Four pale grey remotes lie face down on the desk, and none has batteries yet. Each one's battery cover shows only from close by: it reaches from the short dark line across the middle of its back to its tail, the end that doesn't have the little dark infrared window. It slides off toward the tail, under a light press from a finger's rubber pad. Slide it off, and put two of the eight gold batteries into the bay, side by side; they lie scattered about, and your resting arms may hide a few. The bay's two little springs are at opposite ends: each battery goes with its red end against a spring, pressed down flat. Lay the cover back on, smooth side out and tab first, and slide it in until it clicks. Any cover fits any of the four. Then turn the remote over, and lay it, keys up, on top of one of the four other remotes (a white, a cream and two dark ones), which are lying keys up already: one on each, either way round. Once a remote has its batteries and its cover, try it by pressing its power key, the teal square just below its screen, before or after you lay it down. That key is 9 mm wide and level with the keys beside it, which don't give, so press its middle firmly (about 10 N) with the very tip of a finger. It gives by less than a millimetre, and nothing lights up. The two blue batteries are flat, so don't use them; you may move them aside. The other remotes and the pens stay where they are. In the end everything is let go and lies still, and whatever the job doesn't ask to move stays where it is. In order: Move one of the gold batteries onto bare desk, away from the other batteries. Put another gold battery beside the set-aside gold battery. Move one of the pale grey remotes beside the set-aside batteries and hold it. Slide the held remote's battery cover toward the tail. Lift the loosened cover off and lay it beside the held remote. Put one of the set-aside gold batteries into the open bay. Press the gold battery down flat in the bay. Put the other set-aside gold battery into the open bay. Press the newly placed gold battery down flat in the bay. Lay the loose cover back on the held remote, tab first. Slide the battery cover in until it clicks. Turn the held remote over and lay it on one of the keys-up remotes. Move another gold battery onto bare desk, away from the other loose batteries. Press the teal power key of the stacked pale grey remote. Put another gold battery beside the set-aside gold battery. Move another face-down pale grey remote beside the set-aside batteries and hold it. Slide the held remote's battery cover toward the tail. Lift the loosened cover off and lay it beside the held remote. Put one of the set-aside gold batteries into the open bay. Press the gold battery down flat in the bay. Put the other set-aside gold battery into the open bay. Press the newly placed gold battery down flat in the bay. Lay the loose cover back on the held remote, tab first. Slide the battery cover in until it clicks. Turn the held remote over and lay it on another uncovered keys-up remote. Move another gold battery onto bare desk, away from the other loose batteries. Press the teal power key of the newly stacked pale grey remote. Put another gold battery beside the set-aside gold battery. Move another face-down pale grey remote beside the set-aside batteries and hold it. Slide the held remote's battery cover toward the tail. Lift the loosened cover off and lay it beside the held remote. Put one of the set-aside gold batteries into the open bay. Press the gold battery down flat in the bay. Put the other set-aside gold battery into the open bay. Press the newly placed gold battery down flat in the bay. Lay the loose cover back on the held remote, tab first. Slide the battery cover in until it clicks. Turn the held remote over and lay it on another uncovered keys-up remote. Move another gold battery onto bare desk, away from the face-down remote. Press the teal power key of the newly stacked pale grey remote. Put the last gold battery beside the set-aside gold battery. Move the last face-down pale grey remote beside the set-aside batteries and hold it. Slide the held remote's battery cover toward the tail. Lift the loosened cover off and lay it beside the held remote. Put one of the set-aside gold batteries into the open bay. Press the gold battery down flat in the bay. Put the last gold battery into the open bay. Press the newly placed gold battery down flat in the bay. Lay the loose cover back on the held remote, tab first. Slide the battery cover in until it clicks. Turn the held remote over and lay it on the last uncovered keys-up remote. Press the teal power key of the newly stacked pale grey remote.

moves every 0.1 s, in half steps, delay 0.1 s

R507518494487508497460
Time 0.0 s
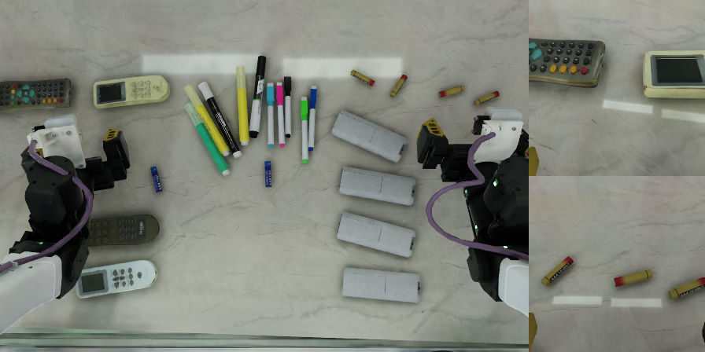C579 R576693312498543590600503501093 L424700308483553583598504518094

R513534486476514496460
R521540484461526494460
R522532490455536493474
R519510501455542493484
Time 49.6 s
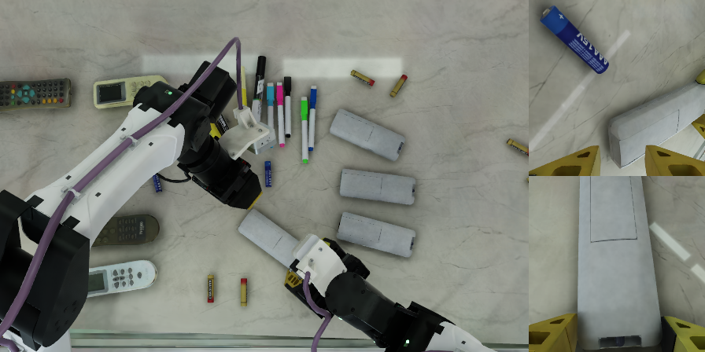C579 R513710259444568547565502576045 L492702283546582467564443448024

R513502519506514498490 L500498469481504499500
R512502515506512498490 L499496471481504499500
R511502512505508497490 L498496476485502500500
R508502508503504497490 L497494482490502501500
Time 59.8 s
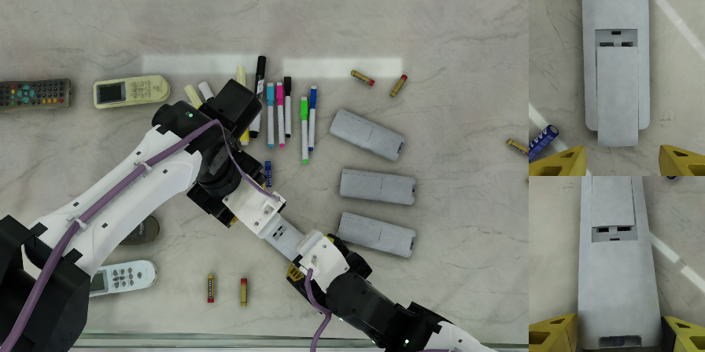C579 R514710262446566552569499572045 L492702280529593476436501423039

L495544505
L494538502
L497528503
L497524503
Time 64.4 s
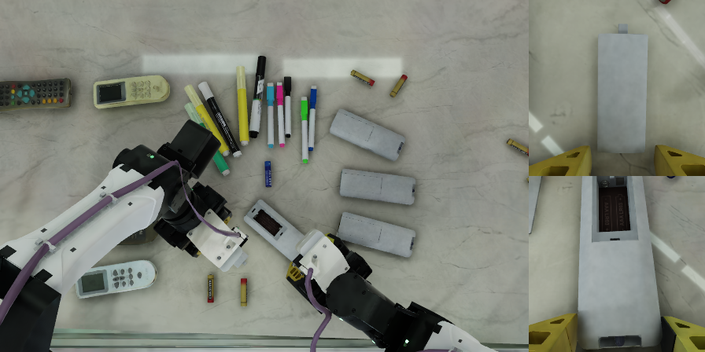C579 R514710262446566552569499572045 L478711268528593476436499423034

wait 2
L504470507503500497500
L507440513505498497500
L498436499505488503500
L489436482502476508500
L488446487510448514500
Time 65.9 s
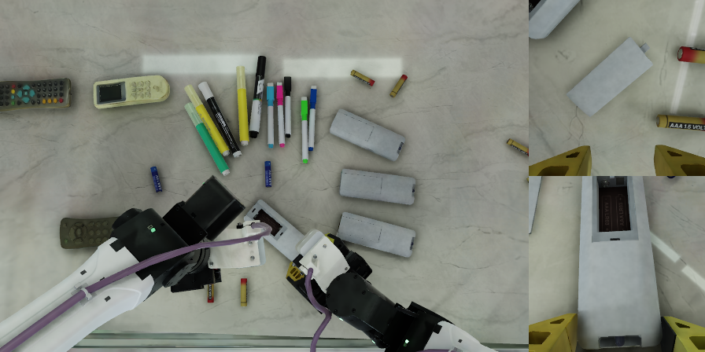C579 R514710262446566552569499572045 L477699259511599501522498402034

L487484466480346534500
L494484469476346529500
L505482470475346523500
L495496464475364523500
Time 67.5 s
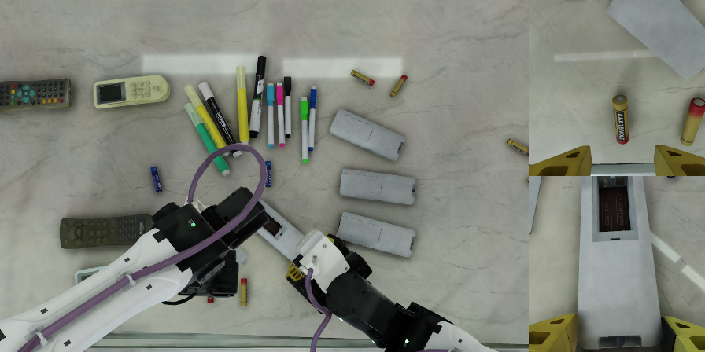C579 R514710262446566552569499572045 L477702250499598481600501497034

hold
hold
hold
hold
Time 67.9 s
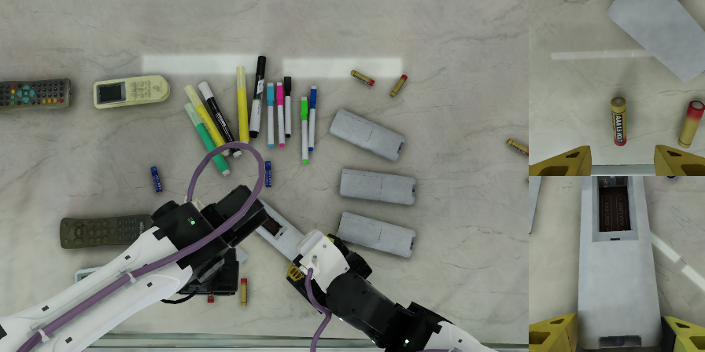C579 R514710262446566552569499572045 L477702250500598480600500499034

L500506500502498499492
L502514501502496499492
L502526501502494499500
L503536503503494497500
L501538502502496499500
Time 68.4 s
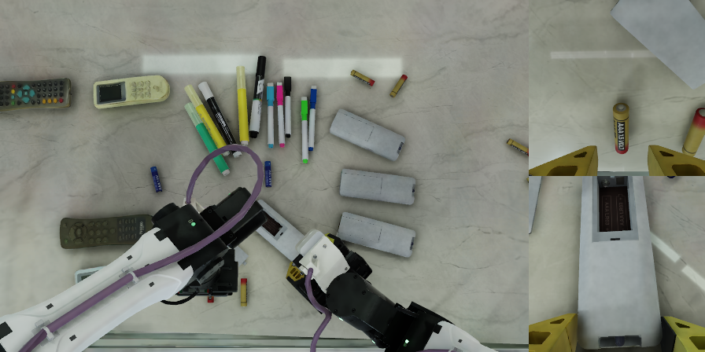C579 R514710262446566552569499572045 L477705250500598480600501501027

L500534500
L505522505
L505514505
L506506507
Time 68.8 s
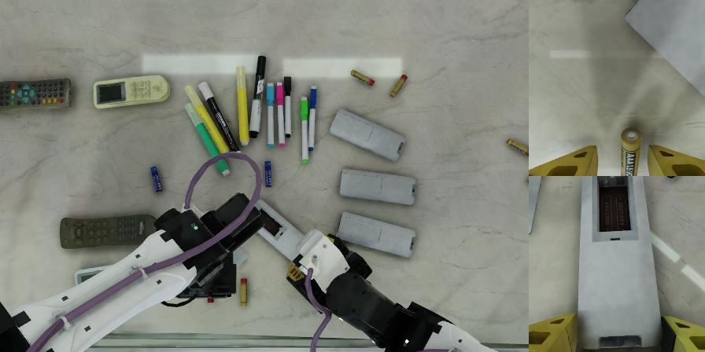C579 R514710262446566552569499572045 L476710249499598480600501503027

L503502505
hold
hold
hold
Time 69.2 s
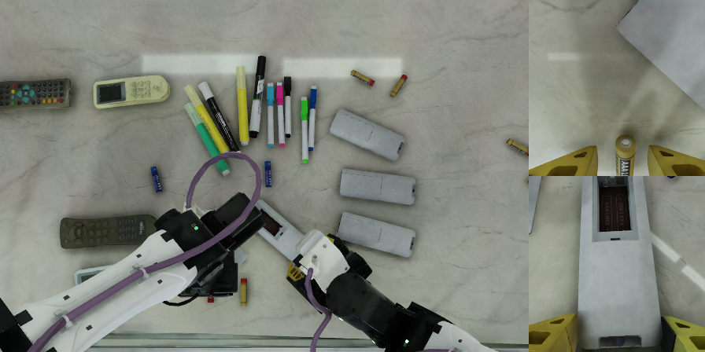C579 R514710262446566552569499572045 L477711250500598481600500503027

L501500502500500500481
L501500502498500501481
L500500500500500500492
hold
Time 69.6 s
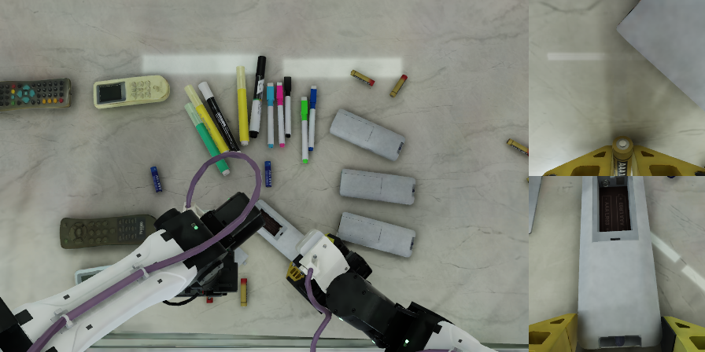C579 R514710262446566552569499572045 L477711250501598481600500503009

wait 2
L505474505
L508446508503500497500
L517428525510486499500
L522414538515472502500
L534420566523442510500
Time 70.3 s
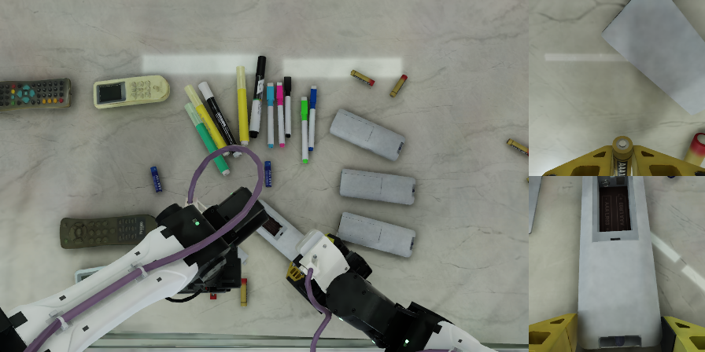C579 R514710262446566552569499572045 L479707252502598482600499506009

L542432588528418522500
L550446599530402527500
L550464599528394530500
L541476578524404527500
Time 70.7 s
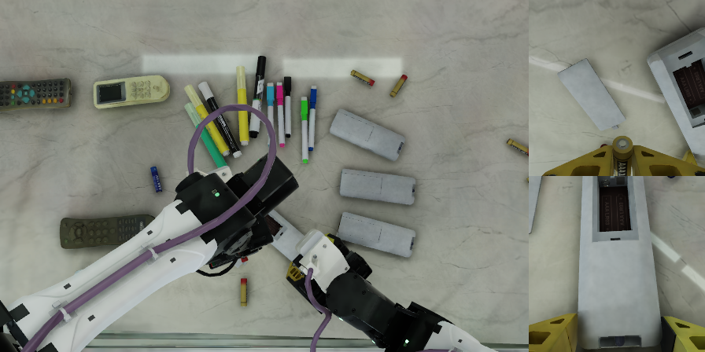C579 R514710262446566552569499572045 L490698267503600496590499543009

L536480561520418520500
L526492543516442512500
L519502532514462507500
L496514509509480510500
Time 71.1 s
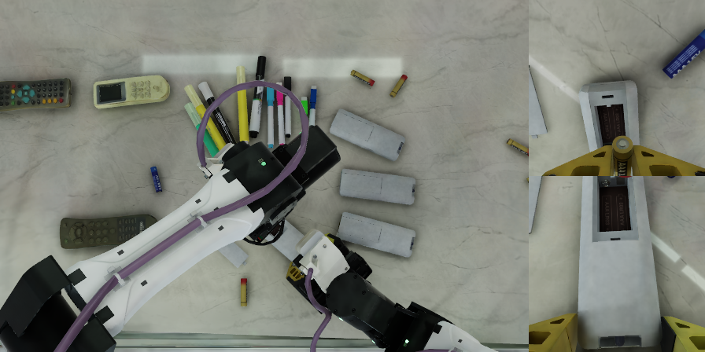C579 R514710262446566552569499572045 L498697278498600504568499573009

L484522496504490514500
L486514495505496511500
L488512495504498509500
L493506498506500507500
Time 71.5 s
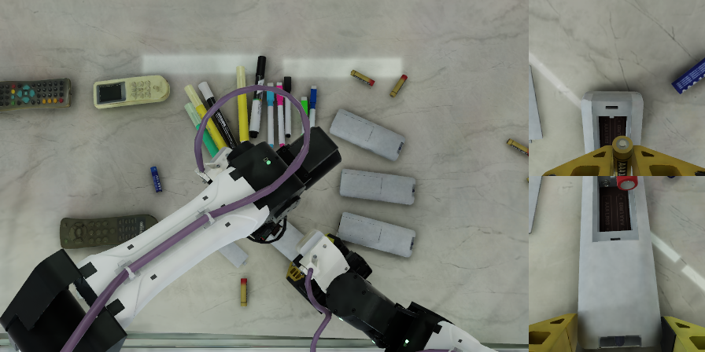C579 R514710262446566552569499572045 L497700278495600503563501578009

L496502501506502507500
L498502501506502507500
L499500502506502507500
L498500501505502505500
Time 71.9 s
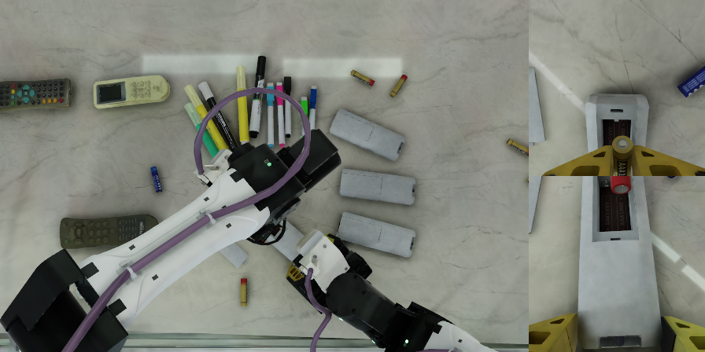C579 R514710262446566552569499572045 L497700278493600504563501578009

L497500503
L497500503
hold
hold
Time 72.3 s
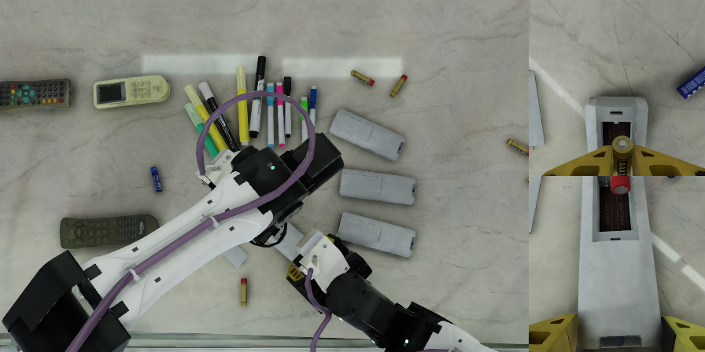C579 R514710262446566552569499572045 L497700278492599506563501577009

hold
hold
L501504498
L504506499502502501500
L506512498
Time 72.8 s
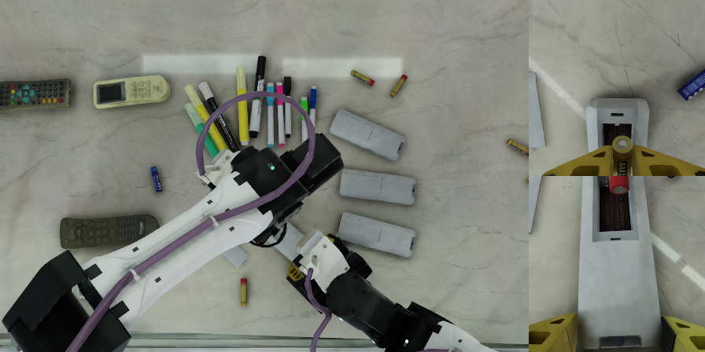C579 R514710262446566552569499572045 L496701278491599506563501577009

L508518498505504505500
L508524498503504505500
L506528500
L503524503
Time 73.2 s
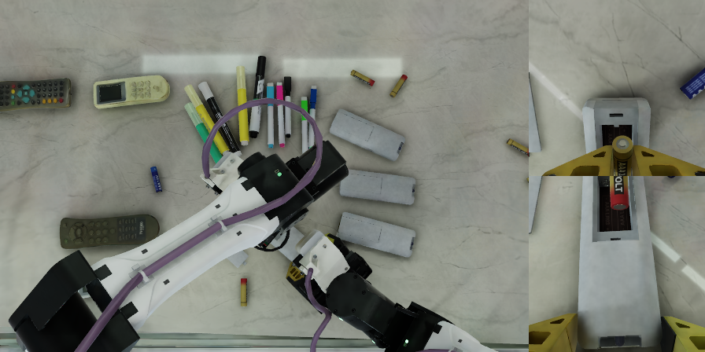C579 R514710262446566552569499572045 L497703277489599507565501576009

L501522504
L501514504
L503512503
L502508501
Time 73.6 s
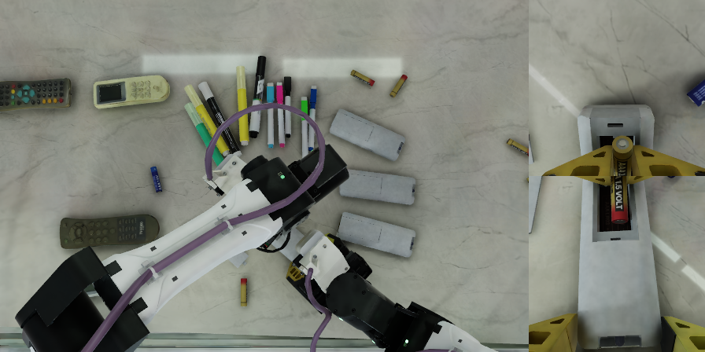C579 R514710262446566552569499572045 L497706277489599508565501576009

L501506502
L500504500
hold
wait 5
L500502500502500499508
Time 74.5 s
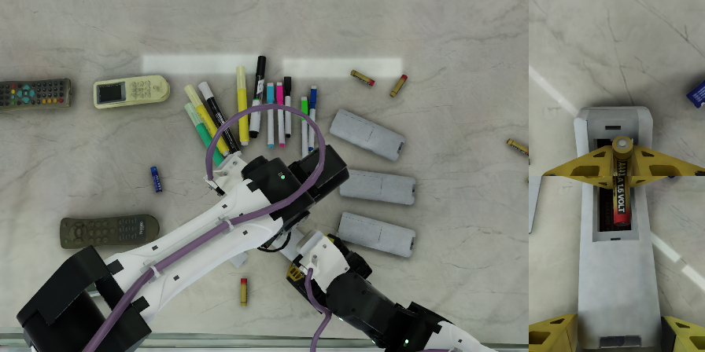C579 R514710262446566552569499572045 L498706277489599508565501576009

L500502500502500499508
L501502502502500499506
L503500505
L504500507
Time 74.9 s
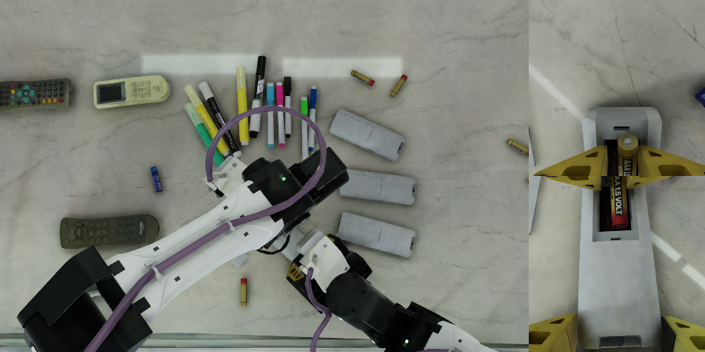C579 R514710262447567552570500572045 L497707277488599508565502576016

L506500507
L506468509505500495500
L507436511504500493500
L507424511506500492500
L509412510506502490500
L489422497499520498500
L469438483493538504500
L471448491494572502500
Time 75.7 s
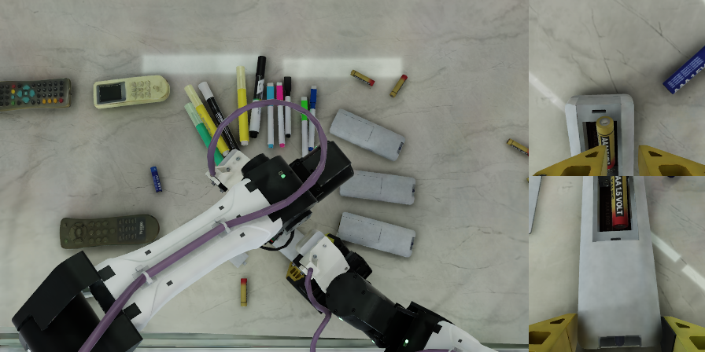C579 R514710262447566552569499572045 L499702279492599511567498574016

L480456501497598497500
L479462506497622495500
L488462511494638493500
L483462498486648495500
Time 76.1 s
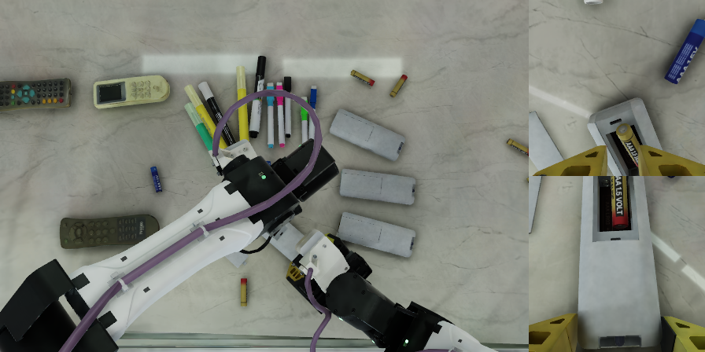C579 R514710262447566552569499572045 L496700278493599511588501547016

L478462487481654499500
L487472491481644499500
L499478496483636496500
L504496491486606495500
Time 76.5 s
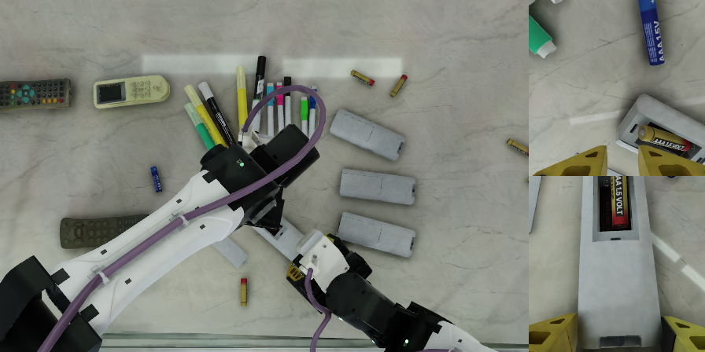C579 R514710262447566552569499572045 L492700280498600508597504474016

L507512488488582495500
L511516485490552494500
L511518485490534494500
L511510487490520494500
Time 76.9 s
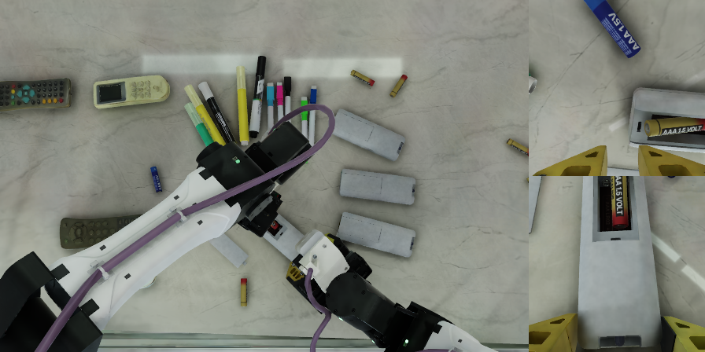C579 R514710262447566552569499572045 L492701280499600506582504443016

L512502489492514494500
L512496489492510494500
L509496487492510494500
L507496488492508494500
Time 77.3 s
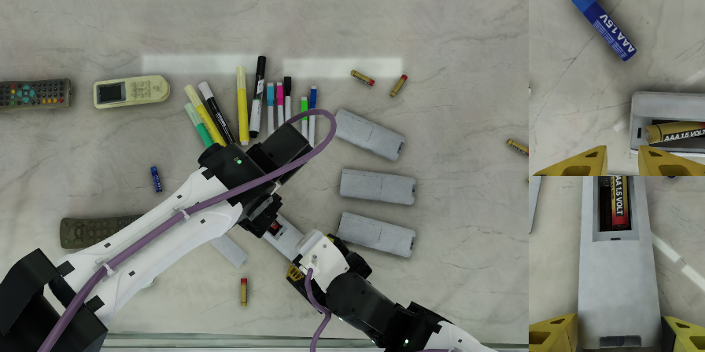C579 R514710262447566552569499572045 L492703280499600506579504439016

L507496488492508494500
L508496490492506494500
L506496490495504495500
L502496493
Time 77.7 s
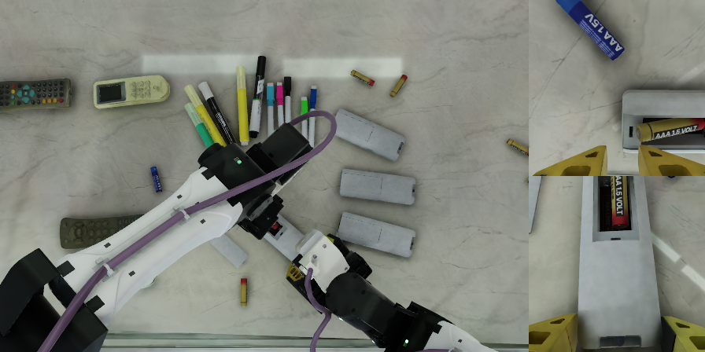C579 R514710262447566552569499572045 L493703279501600503577501437016

L499496498
L498496499
L496496501
L496496501
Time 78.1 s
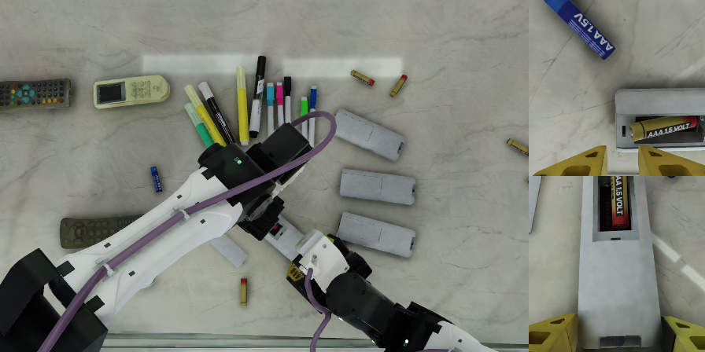C579 R514710262447567552569499572045 L494703279503600502577499436016

L496496501
L496496501
L496496501
L496496501
L498496501
L498496501
L498496499
L498496499
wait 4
L501500502500500500484
L501502502500500500484
L501510504
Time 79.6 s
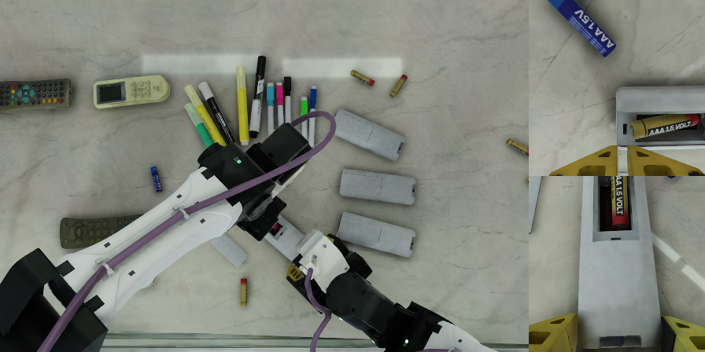C579 R514710262447567552569499572045 L493703278502600502577499436002

L502516506500502500500
L503524505
L505532505500504500500
L510536499
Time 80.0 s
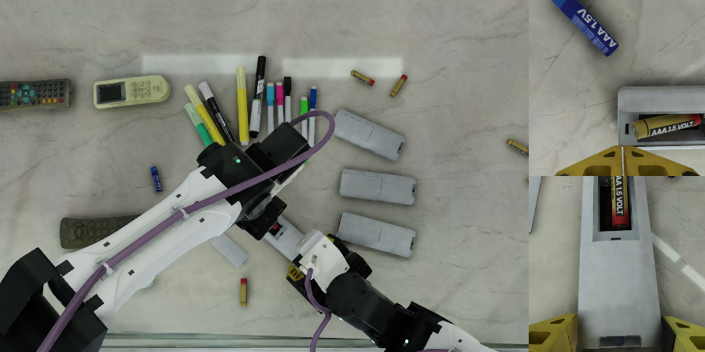C579 R514710262447567552569499572045 L493703278502600501577499436000

L517540495499506496500
L528542489498506492500
L534542481496504491500
L538538480495504489500
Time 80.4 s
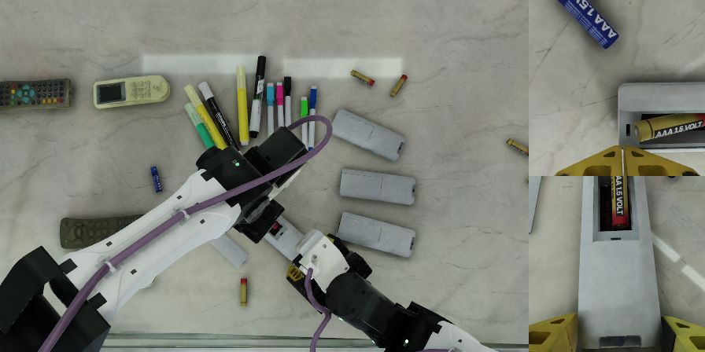C579 R514710262447567552569499572045 L492705277502600500577499436000

L540536479495504487500
L535532485495502489500
L531532486496500491500
L531532486496500491500
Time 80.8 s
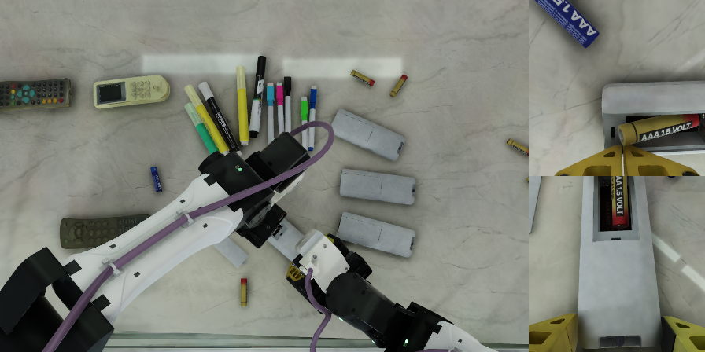C579 R514710262447567552569499572045 L493706276503600499576497435000

L531532486496502491500
L531532486496502491500
L531532484496502491500
L531532484496502491500
L531532486496502491500
L531532486494502491500
L531532486494502491500
L519522485495502497500
L505512486496502501500
L504490491499502504500
L503468497500502508500
L515456502503502505500
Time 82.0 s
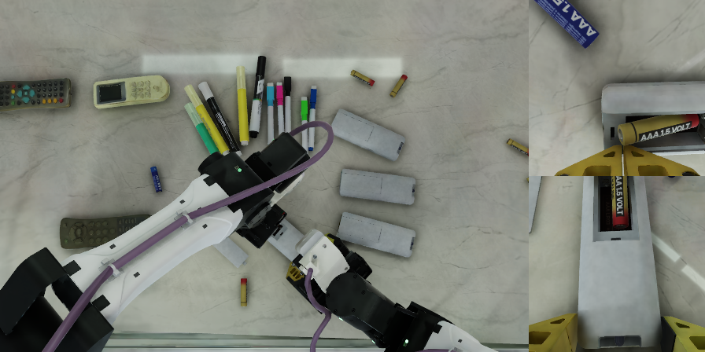C579 R514710262447567552569499572045 L493706275503600499576497435000

L535448514506502498500
L530464513508500498500
L519480508
L509496502
